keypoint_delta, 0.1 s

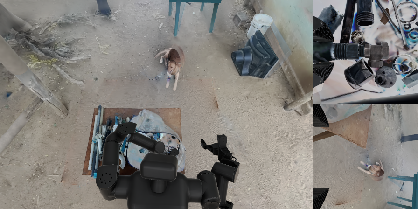R 353 1232 443, -20 58 79, 97 1 23, 105. L 5 1423 274, -17 99 -2, 63 9 -77, 38. Camera 1465, -1 87 50, 100 1 0

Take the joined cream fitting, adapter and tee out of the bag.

L497498504481497524529505465
